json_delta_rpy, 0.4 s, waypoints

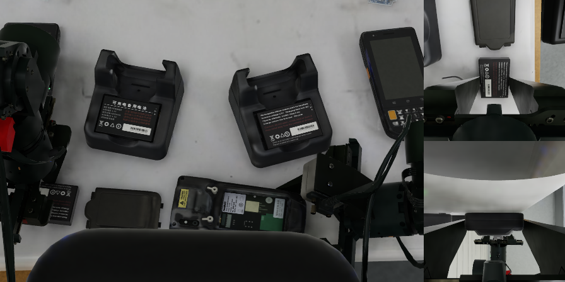R 375 -67 16, 12 89 -45, -99 13 -1, 68. L 394 204 20, -1 -1 -100, -99 11 1, 46. Camera -9 4 849, 50 1 -87, 2 -100 0

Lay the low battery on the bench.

{"right": {"position": {"x": 0.0, "y": -0.2, "z": 0.1}, "rotation": {"roll": 0.1, "pitch": 0.0, "yaw": 0.0}, "grip": 0.33}, "left": {"position": {"x": 0.6, "y": 0.4, "z": 3.0}, "rotation": {"roll": 0.5, "pitch": -0.1, "yaw": -0.6}, "grip": 0.67}}
